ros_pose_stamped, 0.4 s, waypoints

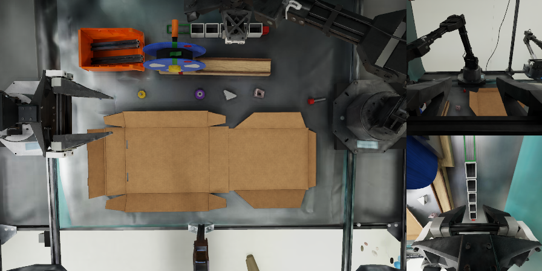R 248 -83 81, 3 0 -100, 100 -1 3, 49. L -4 177 328, -2 -100 1, -100 2 0, 54. Camera -22 5 864, -3 -1 -100, 0 -100 1
right_pose: {position: {x: 0.2478, y: -0.0828, z: 0.0812}, orientation: {x: 0.712, y: 0.702, z: 0.010, w: 0.013}}
right_gripper: {position: 0.0487}
left_pose: {position: {x: -0.0037, y: 0.1769, z: 0.3282}, orientation: {x: 0.491, y: -0.503, z: 0.497, w: 0.508}}
left_gripper: {position: 0.0538}

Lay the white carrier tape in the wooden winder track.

right_pose: {position: {x: 0.2420, y: -0.0711, z: 0.0693}, orientation: {x: 0.707, y: 0.707, z: 0.000, w: 0.004}}
right_gripper: {position: 0.0496}
left_pose: {position: {x: -0.0037, y: 0.1767, z: 0.3282}, orientation: {x: 0.491, y: -0.503, z: 0.497, w: 0.508}}
